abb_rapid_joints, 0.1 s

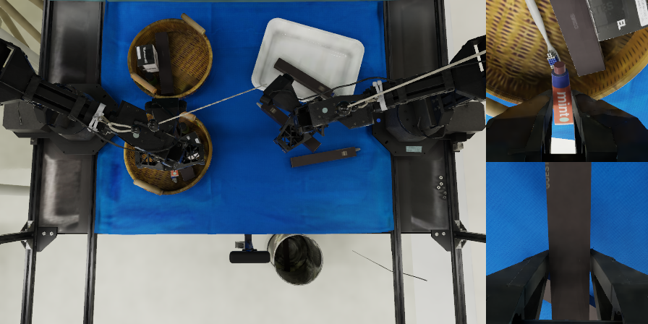R joints 10 0 28 -5 57 57, -43 -129 95, 8 9 -99, 71 -70 -1, 27. L joints -22 -1 24 -3 72 -116, -132 181 126, -1 9 -100, 7 -99 -9, 12. Camera -235 11 958, 12 -1 -99, 0 -100 1
T_ROB_R: MoveAbsJ [10.2,0.4,27.9,-4.8,57.5,56.6], vmax, fine, tool0;
T_ROB_R: g_MoveTo 26.7;
T_ROB_L: MoveAbsJ [-22.5,-1.4,23.8,-2.8,72.1,-115.8], vmax, fine, tool0;
T_ROB_L: g_MoveTo 12.3;

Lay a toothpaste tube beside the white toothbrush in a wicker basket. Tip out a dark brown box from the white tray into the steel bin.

T_ROB_R: MoveAbsJ [15.5,4.7,21.8,-4.7,60.9,66.1], vmax, fine, tool0;
T_ROB_R: g_MoveTo 0.0;
T_ROB_L: MoveAbsJ [-22.1,-5.1,30.6,-4.6,71.7,-121.5], vmax, fine, tool0;
T_ROB_L: g_MoveTo 0.0;
